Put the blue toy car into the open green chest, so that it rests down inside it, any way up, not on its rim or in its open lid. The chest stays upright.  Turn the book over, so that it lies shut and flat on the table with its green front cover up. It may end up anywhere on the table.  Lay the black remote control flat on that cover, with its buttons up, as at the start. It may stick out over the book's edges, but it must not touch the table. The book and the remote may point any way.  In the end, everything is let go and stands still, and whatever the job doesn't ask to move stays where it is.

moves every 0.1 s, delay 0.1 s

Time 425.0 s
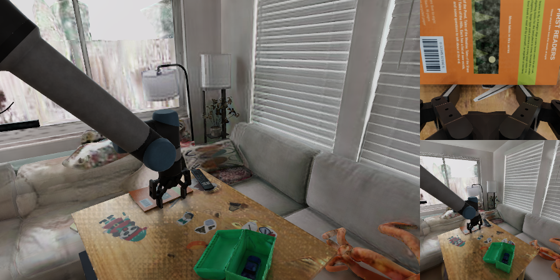C520 R466622427500600500578500563080

R477500529
R483500521
R489501515
R493501509
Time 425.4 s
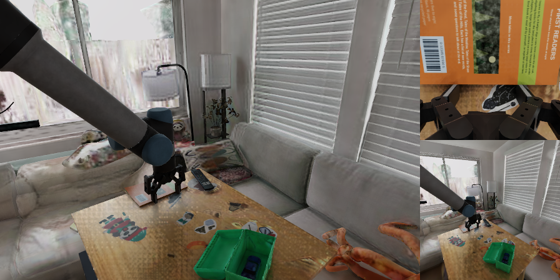C520 R461622434500600500578500563080

R496501506
R497500504
R498500503
R498500503
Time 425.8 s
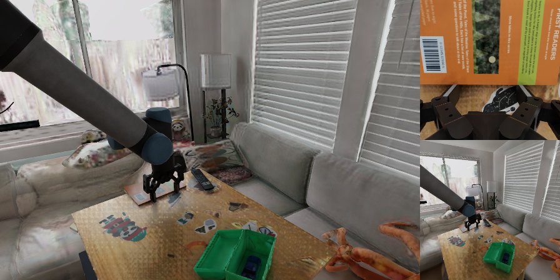C520 R460623435500600500578500563080

R499500502
hold
hold
hold
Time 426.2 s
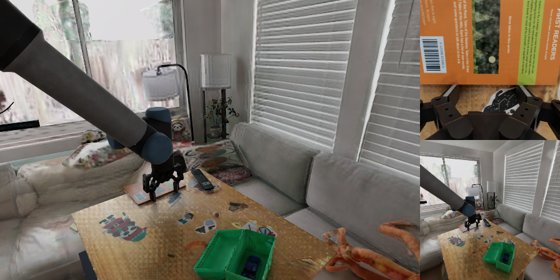C520 R460623436500600500577500563080

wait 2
R501484499
R501469498
R496459504495492500500
R491453511490484500500
R484460520484474501496
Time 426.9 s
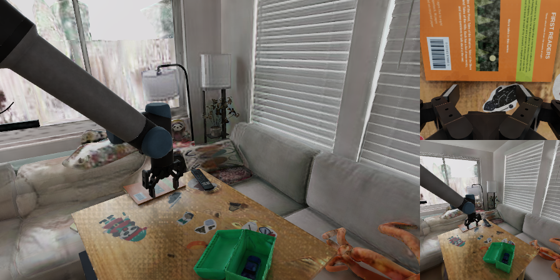C520 R459618436499600499576502565080

R478467527479466501500
R473475532476460502492
R470482535474457502492
R468485537473456503491
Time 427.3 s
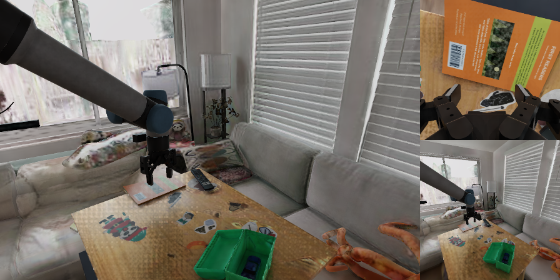C520 R454609443501598480554516583076

R467487539472455503492
R467490539472455503491
R468493539472455503491
R470498537472455503492
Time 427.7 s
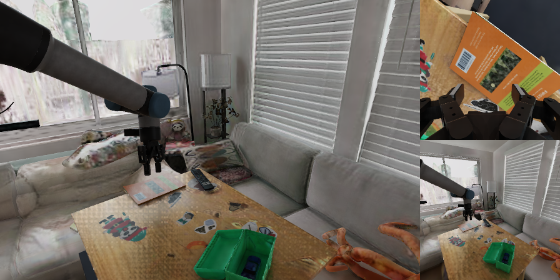C520 R447606451508592463525534590068

R472503535472455503492
R475511532472455503500
R477517530472455503500
R481522526473457502500
